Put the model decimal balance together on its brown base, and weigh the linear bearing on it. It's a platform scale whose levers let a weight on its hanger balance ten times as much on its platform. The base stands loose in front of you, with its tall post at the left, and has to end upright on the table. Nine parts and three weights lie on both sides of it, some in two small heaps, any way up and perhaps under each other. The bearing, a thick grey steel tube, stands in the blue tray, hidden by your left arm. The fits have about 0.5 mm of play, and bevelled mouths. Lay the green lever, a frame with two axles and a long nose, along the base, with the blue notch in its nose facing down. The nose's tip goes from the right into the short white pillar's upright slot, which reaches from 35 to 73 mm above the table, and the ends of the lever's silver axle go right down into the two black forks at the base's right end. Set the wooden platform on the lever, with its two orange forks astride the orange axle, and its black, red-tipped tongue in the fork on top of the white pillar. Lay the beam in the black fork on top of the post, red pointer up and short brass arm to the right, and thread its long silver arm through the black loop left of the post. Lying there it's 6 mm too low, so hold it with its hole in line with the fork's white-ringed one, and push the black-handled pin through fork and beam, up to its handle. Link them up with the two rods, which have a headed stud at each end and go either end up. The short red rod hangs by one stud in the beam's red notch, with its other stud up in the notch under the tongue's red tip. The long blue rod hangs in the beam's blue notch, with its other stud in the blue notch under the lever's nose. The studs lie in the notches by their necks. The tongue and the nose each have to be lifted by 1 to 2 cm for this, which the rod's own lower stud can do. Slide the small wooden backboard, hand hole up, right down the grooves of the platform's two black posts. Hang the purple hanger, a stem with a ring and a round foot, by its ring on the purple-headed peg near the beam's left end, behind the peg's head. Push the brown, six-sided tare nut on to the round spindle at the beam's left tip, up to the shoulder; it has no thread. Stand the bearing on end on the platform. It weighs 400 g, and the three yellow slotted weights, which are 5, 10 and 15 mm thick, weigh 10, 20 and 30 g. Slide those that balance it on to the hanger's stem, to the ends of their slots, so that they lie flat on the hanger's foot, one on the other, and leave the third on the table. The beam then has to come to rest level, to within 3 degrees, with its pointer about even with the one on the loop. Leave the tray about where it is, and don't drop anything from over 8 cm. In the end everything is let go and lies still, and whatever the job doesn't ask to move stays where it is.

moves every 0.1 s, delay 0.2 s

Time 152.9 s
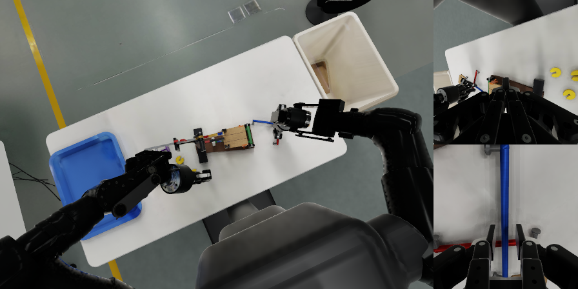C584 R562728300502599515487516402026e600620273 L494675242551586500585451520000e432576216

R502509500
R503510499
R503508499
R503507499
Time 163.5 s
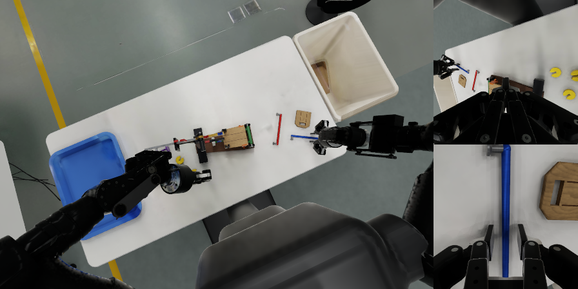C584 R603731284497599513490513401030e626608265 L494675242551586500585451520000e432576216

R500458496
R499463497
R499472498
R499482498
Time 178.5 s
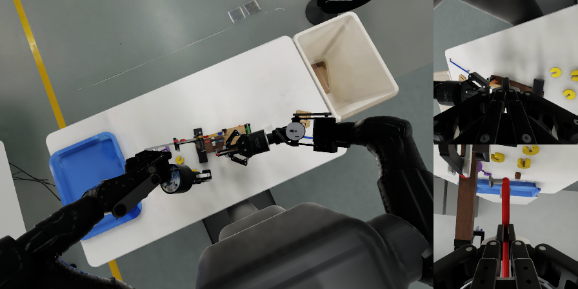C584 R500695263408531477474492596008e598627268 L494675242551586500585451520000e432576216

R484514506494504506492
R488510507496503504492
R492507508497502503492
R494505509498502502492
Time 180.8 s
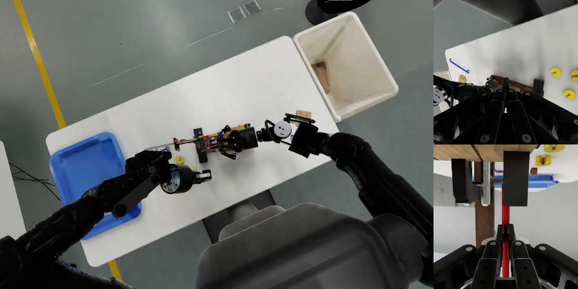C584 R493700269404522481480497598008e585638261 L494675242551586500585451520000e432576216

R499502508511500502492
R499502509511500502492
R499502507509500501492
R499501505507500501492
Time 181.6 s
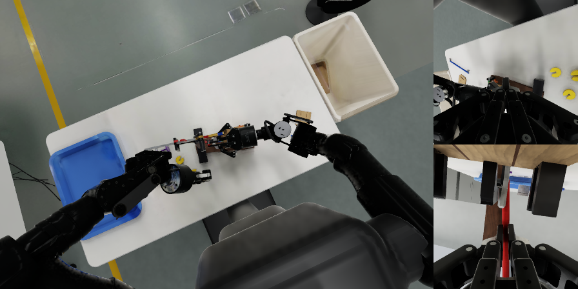C584 R492700272404522484480486597008e584638260 L494675242551586500585451520000e432576216

R502487502502500498492
R502486502502500497492
R502485502502500496492
R502484502501500496492
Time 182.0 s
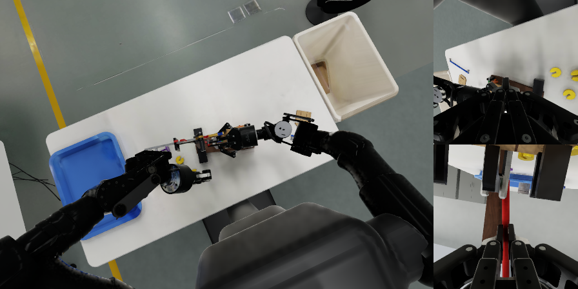C584 R492698272404522484481485597008e587636263 L494675242551586500585451520000e432576216

R502487501501499497492
R502490501
R501493503498499498492
R501496504496500498492
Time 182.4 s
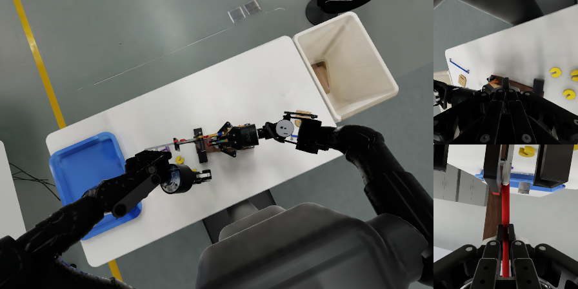C584 R493695272404524484480485597008e590633266 L494675242551586500585451520000e432576216

R500497506493500498492
R499497507491500498492
R499497508490500498492
R498497508489500498492
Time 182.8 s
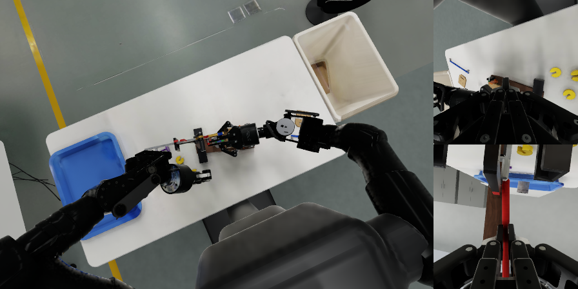C584 R493694273405525483480490597008e590632266 L494675242551586500585451520000e432576216

R498497506491500498492
R498498505494500499492
R498500504496500499492
R497502502
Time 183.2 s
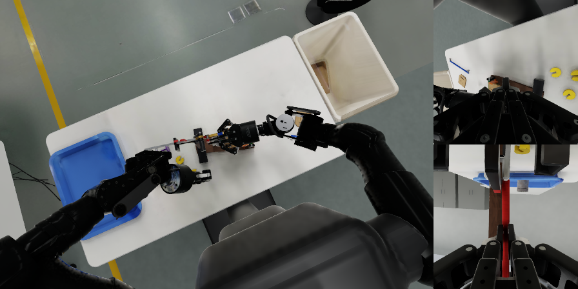C584 R493694274405525481480497598008e589632266 L494675242551586500585451520000e432576216

R497505502
R497506501
R498506501
R498507500
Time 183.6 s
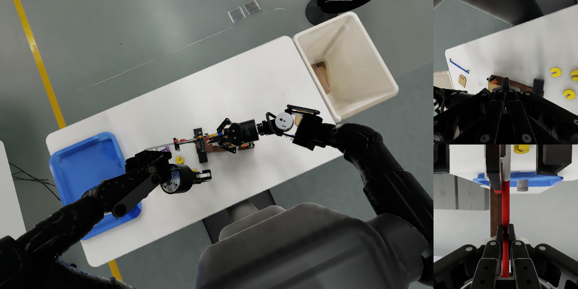C584 R492694274405525480479499598008e588633266 L494675242551586500585451520000e432576216

R498507500500500501492e487504496
R498506500e488503497
R499505500
R499503500
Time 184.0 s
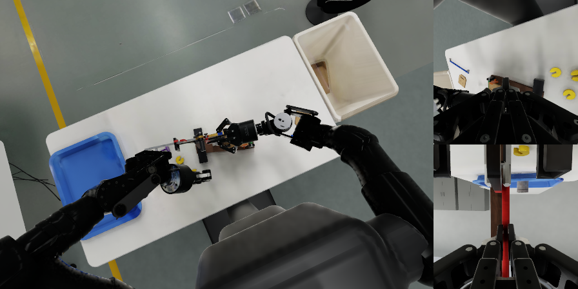C584 R492696274405525481480499598008e586634265 L494675242551586500585451520000e432576216

hold
hold
hold
hold
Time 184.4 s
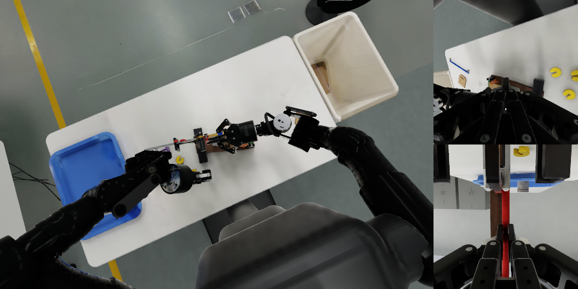C584 R492697274405524481480499598008e585634264 L494675242551586500585451520000e432576216

R500500501500500500514
R500500501500500500513
R500499501500500500510
hold
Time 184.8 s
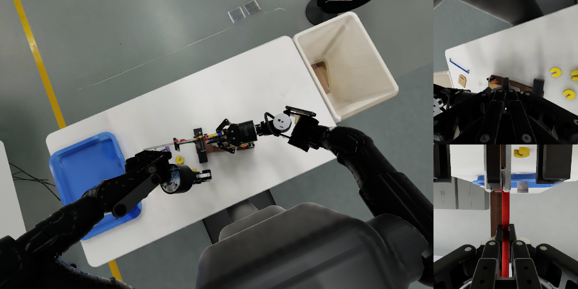C584 R492697274405525480480499598019e584634264 L494675242551586500585451520000e432576216

hold
hold
hold
R508498502
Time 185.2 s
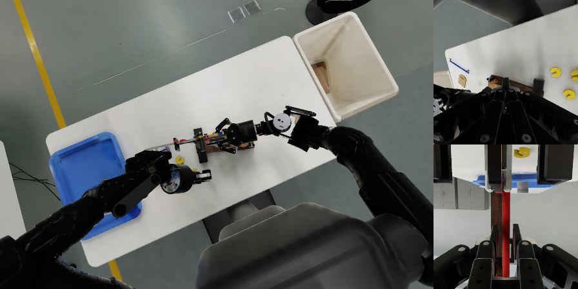C584 R491697274405524480479499598020e584634264 L494675242551586500585451520000e432576216

R515497503
R515497503
R518497504
R518496504
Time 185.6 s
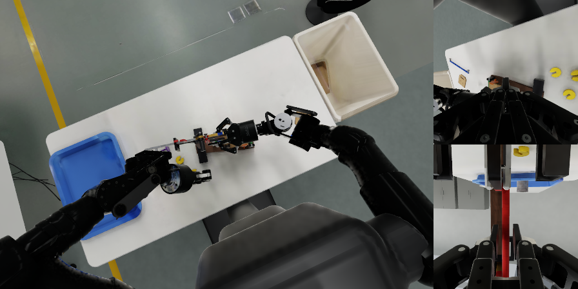C584 R494696274405524480479499598020e586633265 L494675242551586500585451520000e432576216

R519496504
R518496503
R516497503
R514498502
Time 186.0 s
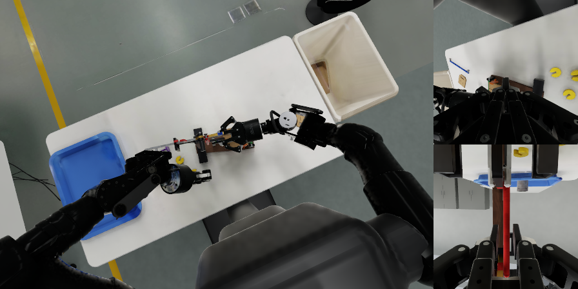C584 R497695275405524480480499598020e590632266 L494675242551586500585451520000e432576216

R513498502
R512498501
R511499501
R510499500
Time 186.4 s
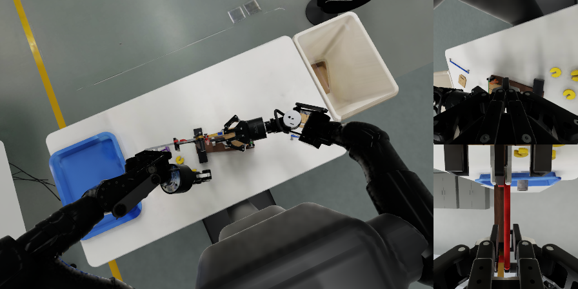C584 R500694276405524481480499598020e592631267 L494675242551586500585451520000e432576216

R508500500
R506500499
R504501499e499497503
R503501499
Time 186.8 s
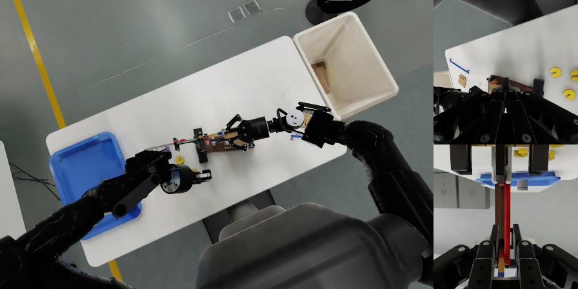C584 R501694277405524481480499598020e593630267 L494675242551586500585451520000e432576216

R502501500
hold
hold
hold
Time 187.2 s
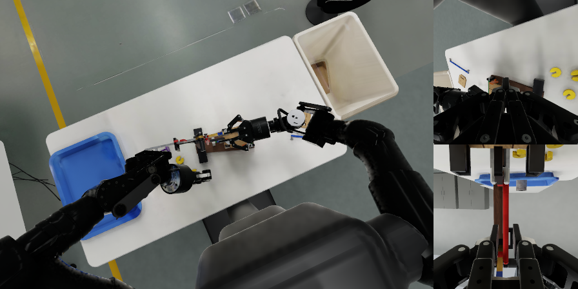C584 R502694276405524480479499598020e593630268 L494675242551586500585451520000e432576216

hold
hold
hold
hold
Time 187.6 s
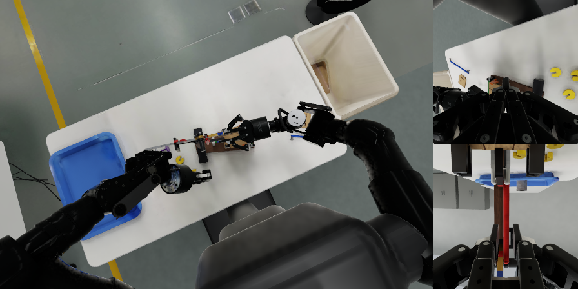C584 R503694277405525480480499598020e593629268 L494675242551586500585451520000e432576216

hold
R514504499500501493507
R529508500501503487507
R532509500501503485500
R543512501502504480500
R550514500502504477500
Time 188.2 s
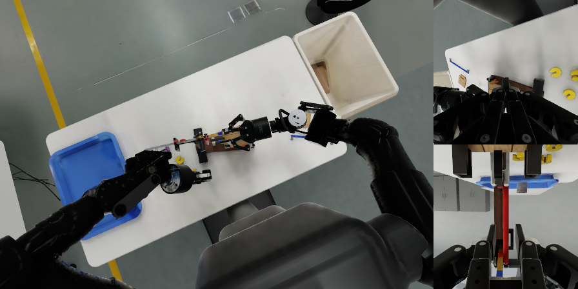C584 R506695277407531482481500598026e597625270 L494675242551586500585451520000e432576216

R546512500502504479500
R552514500502505477500
R556515500502505476500
R549513500502504479500
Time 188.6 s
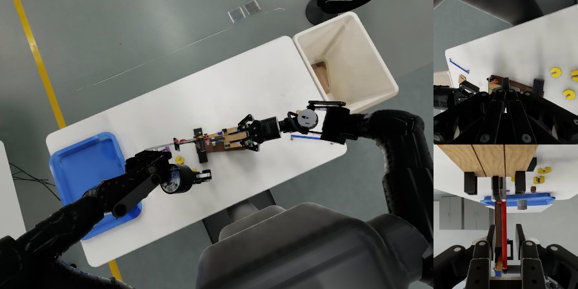C584 R515697277412544485484501599026e603619272 L494675242551586500585451520000e432576216

R553514501502505477500
R556514501502505475500
R550513501502505478500
R554514501502505476500
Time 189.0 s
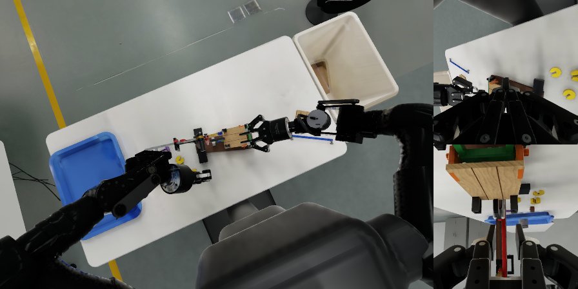C584 R526701277420559489487502599026e609611273 L494675242551586500585451520000e432576216

R557514501502505475500
R551512500502504478500
R555513500502505477500
R558514500502505475500
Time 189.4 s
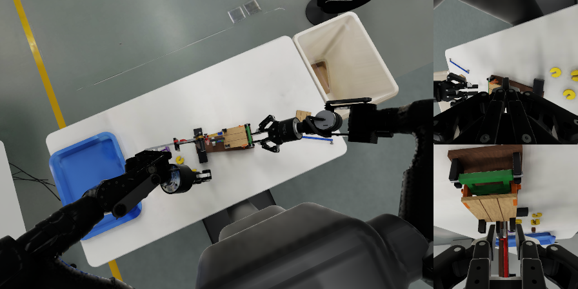C584 R537704278431572493491502600026e613605274 L494675242551586500585451520000e432576216

R551512500502505478500
R554513500502505476500
R557514500502505475500
R551512500501505478500
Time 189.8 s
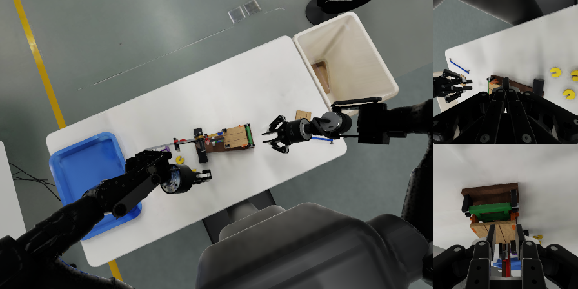C584 R548707278444583496495501600026e616600273 L494675242551586500585451520000e432576216

R555513500501505477500
R558513500501506475500
R551511500501505478500
R555512500502505476500
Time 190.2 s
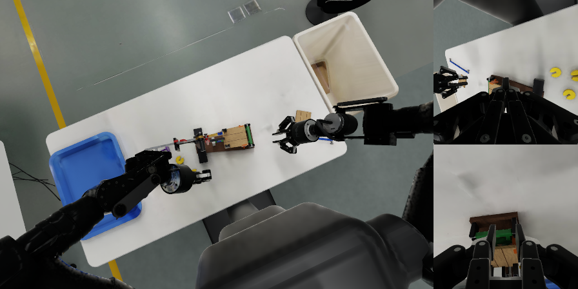C584 R561710279462592500499500600026e617597273 L494675242551586500585451520000e432576216

R558513500502505475500
R551511500501505478500
R555512500501505477500
R557512499501505475500
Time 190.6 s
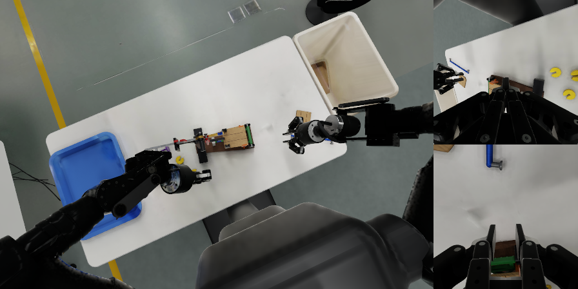C584 R571713280477597503503498600026e616596273 L494675242551586500585451520000e432576216

R550511498501504478500
R552511498501505477500
R551511499502505478500e483502508
R550511499501505478500e479502510
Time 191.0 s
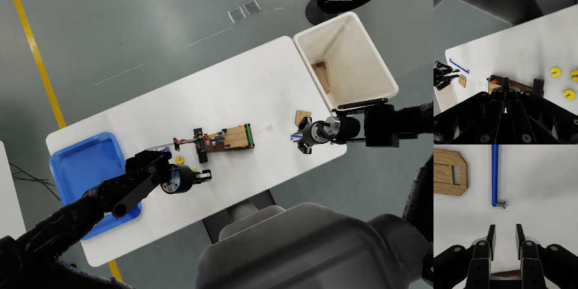C584 R582715280494600505506496600026e615596274 L494675242551586500585451520000e432576216

R541508498501504483500
R536507500501503484500
R532505500501502486500e478500509
R529505500501502487500e477500509
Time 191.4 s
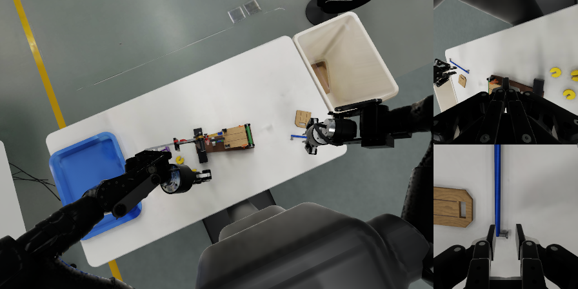C584 R592718280508599506508493599026e611597276 L494675242551586500585451520000e432576216

R526504500501502489500
R523504500501502490500
R519503500501502492500e478499507
R516503500500502493500e478499507
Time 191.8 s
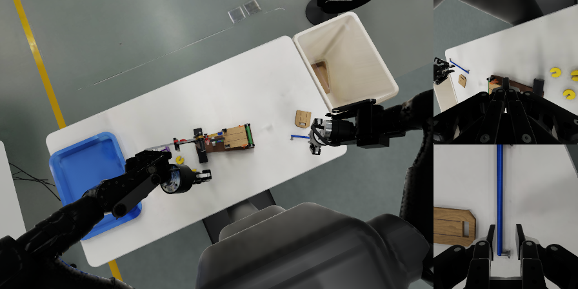C584 R598719280518598507509492599026e607597277 L494675242551586500585451520000e432576216

R515502500500501494500
R513502501500501495500
R513502500500501495500
R510501500500501496500e481499504
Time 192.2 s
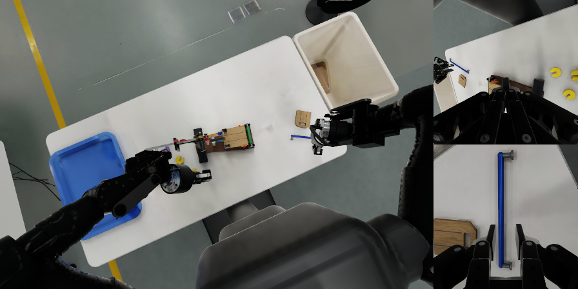C584 R601720280523597507510491599026e603597278 L494675242551586500585451520000e432576216

R508501500500501497500e483498504
R506500500
R504500500
R503500500
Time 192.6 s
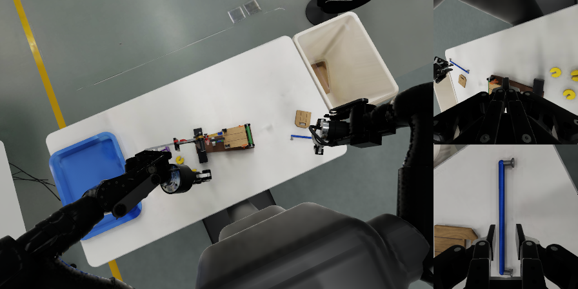C584 R603720280525597506510491599026e600597279 L494675242551586500585451520000e432576216

R503500500
R502500500
hold
hold
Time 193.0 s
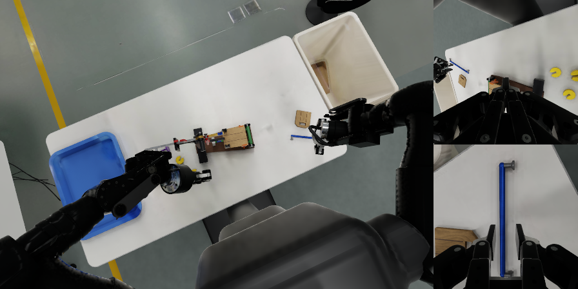C584 R603720280526596507510490599026e598596279 L494675242551586500585451520000e432576216

hold
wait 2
R493507503
R488513506
R485518507
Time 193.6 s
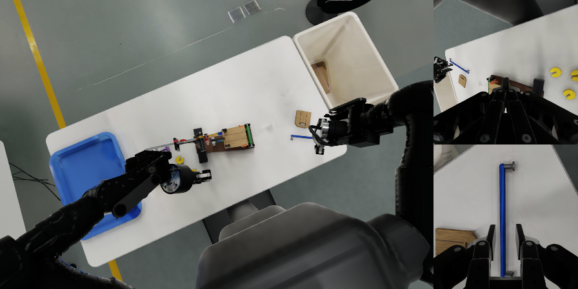C584 R603720281526596507510490599026e597597279 L494675242551586500585451520000e432576216

R487517504e478515501
R491518503e478516501
R495518501
R498518501
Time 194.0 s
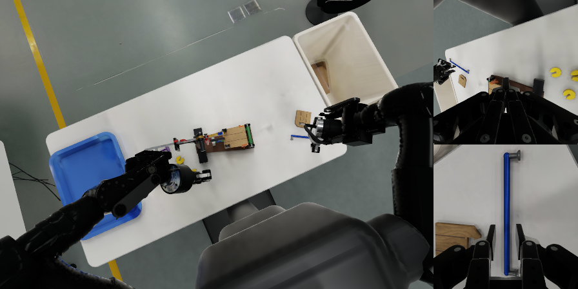C584 R600723283526596507510490599026e594600280 L494675242551586500585451520000e432576216

R499518500
R500514499
R500513499
R501511498
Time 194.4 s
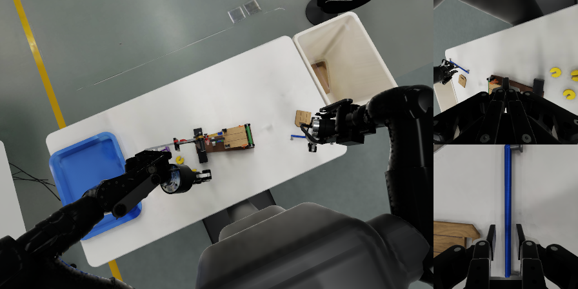C584 R600727284526596507510490599026e591603279 L494675242551586500585451520000e432576216

R501511498e490510499
R501509498e490508499
R501509498
R501509498
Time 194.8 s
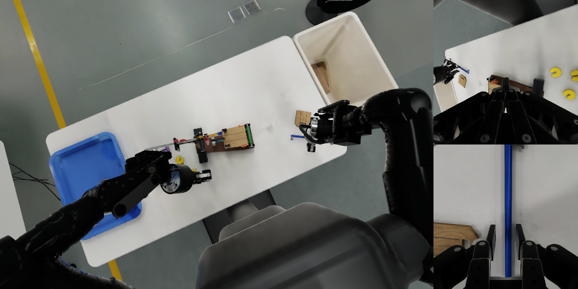C584 R600729284526596507510490599026e590605279 L494675242551586500585451520000e432576216

R501507498
R501506498
R501504497
R501503497
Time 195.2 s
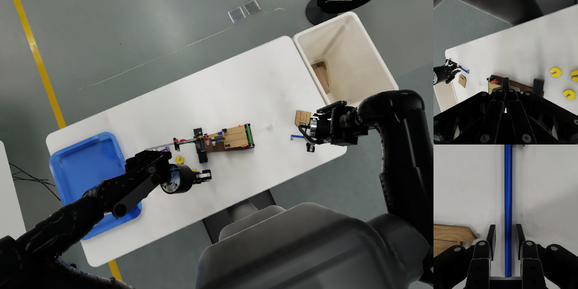C584 R600731284526596507510490599026e588606279 L494675242551586500585451520000e432576216

R501502497
R501502497
R501501498
R501501498
hold
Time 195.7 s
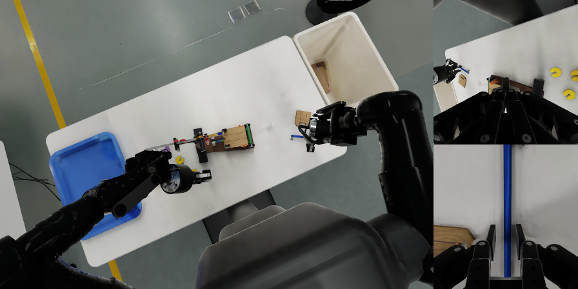C584 R600731284526596507510490599026e588607279 L494675242551586500585451520000e432576216

hold
R500500500500499500473
R500500500500499500473
R499497503502499500484
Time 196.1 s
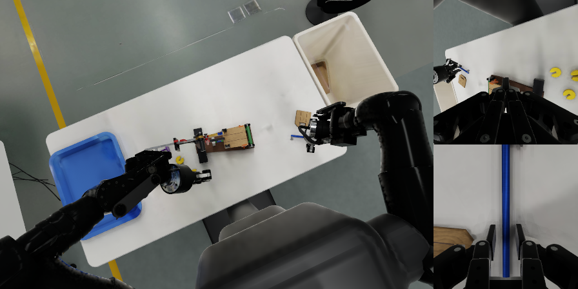C584 R600731282526596505511492599016e588607279 L494675242551586500585451520000e432576216

R499497503501499500492
R499497503501499500492
R499497503501499500492
R499491504
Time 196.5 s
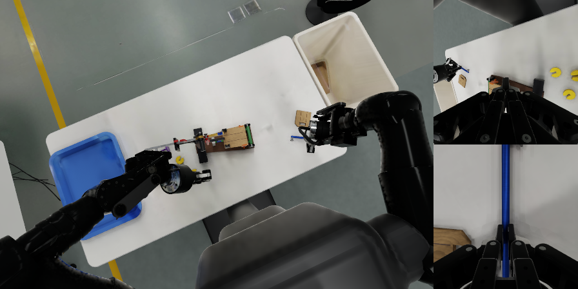C584 R600731282526596506510491599008e588607279 L494675242551586500585451520000e432576216

R499485504
R499475504
R500468504
R501461503
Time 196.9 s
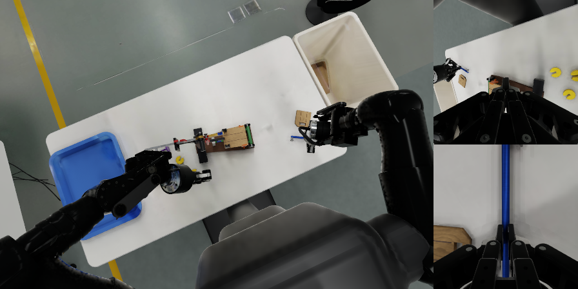C584 R600729282526596506510491599008e588604279 L494675242551586500585451520000e432576216

R501456503
R501464502
R500473502
R500483502
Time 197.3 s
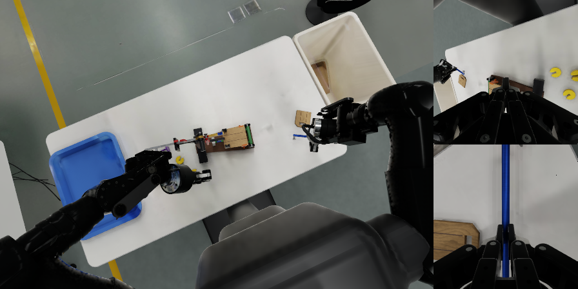C584 R600721283526596507510491599008e589598280 L494675242551586500585451520000e432576216

R500489502
R500493502
R501495502
R501497502
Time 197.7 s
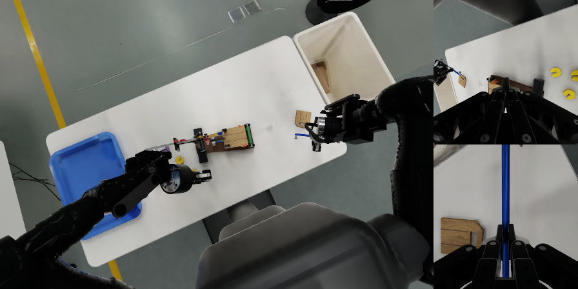C584 R600718283526596507510491599008e590593280 L494675242551586500585451520000e432576216

R501499502
hold
hold
hold
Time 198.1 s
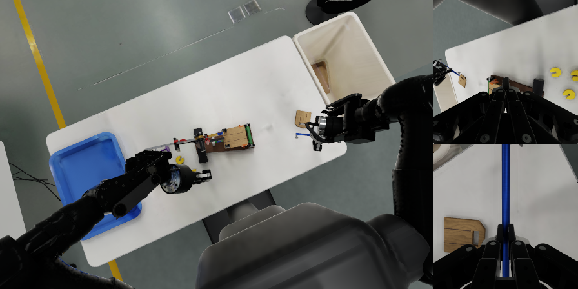C584 R600716283526596507509490599008e591592280 L494675242551586500585451520000e432576216

hold
hold
R500501498
R500501497
R499501497
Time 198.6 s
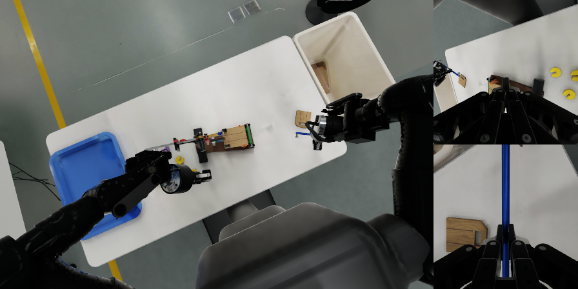C584 R600716284526596508510490599008e591592280 L494675242551586500585451520000e432576216

R499501498
R499501498
hold
hold
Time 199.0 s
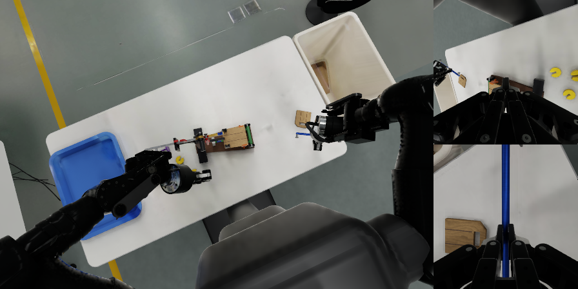C584 R600717283526596507509490599008e591593280 L494675242551586500585451520000e432576216

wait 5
R483486504501500507492
R466472508501499515492
R450461512501499522492
R439454514501498527492
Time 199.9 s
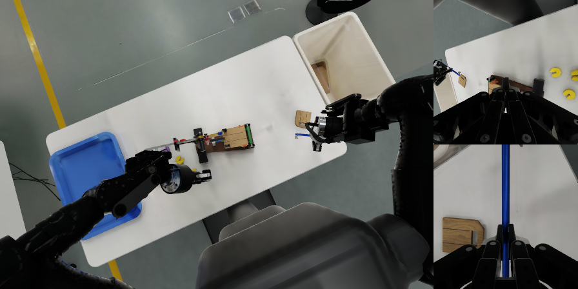C584 R597715283522597507510491599008e592589280 L494675242551586500585451520000e432576216

R436455514501497528492
R435458513501497529492
R442464512501497526492
R443466512501497526492
